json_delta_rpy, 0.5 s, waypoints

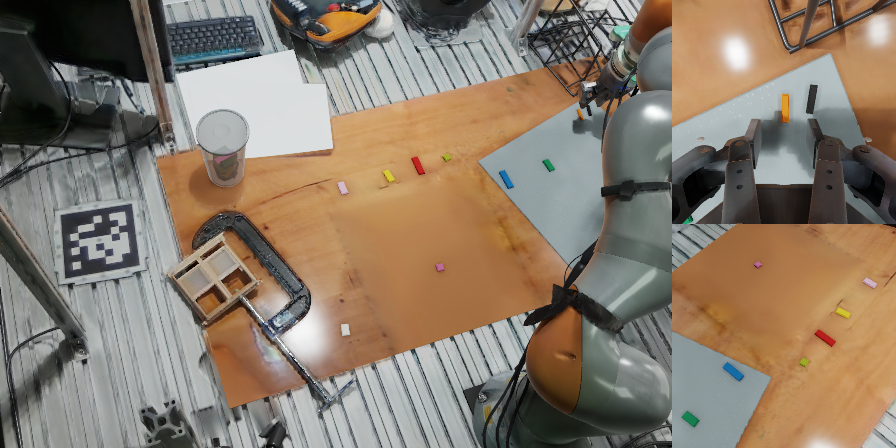R 633 -477 69, 14 -2 -99, -15 -99 0, 40. Camera -76 569 1345, 40 -23 -89, -32 -94 10

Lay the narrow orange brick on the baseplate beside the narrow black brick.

{"arm": {"position": {"x": -5.6, "y": -1.3, "z": 40.8}, "rotation": {"roll": 0.0, "pitch": -0.1, "yaw": 0.0}, "grip": 1.00}}
